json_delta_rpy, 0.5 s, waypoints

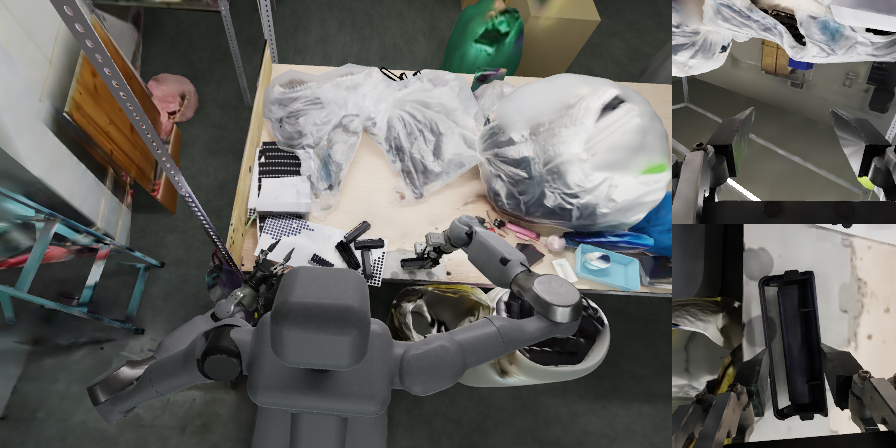R 427 -321 51, 0 26 -97, 98 18 5, 42. L 397 174 169, 87 -50 0, 49 86 -12, 62. Camera -109 -20 1342, 46 2 -89, 9 -100 2

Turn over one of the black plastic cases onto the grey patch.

{"right": {"position": {"x": 0.3, "y": 0.2, "z": -20.4}, "rotation": {"roll": -0.1, "pitch": 0.7, "yaw": -0.1}, "grip": 0.36}, "left": {"position": {"x": -0.2, "y": 0.0, "z": -0.2}, "grip": 0.71}}
